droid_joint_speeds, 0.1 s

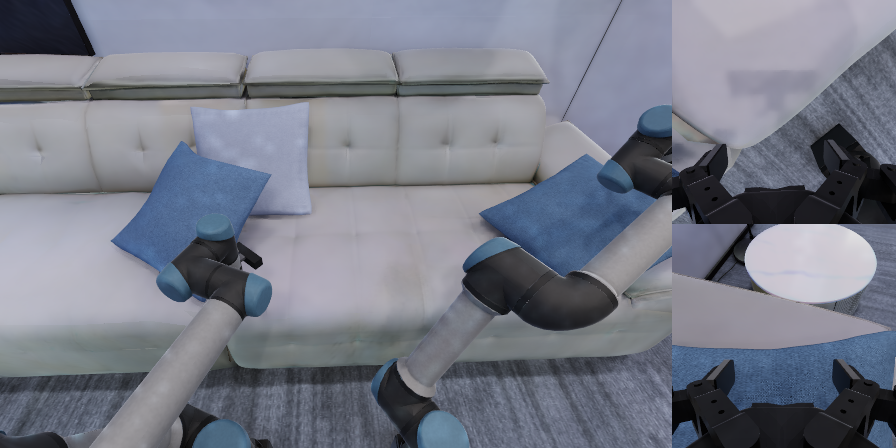R joints -238 -55 34 -113 -99 10, 526 -924 311, 23 -66 -72, -95 -31 -2, 85. L joints -204 -116 117 -88 -89 17, 324 260 60, -3 3 -100, -65 -76 -1, 85. Camera -200 0 850, 73 -2 -69, -3 -100 0

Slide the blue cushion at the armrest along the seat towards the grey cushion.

[0.00, 0.07, -0.02, -0.05, 0.00, 0.00, 0.00, -0.16, -0.04, -0.05, 0.02, 0.00, -0.07, 0.00]
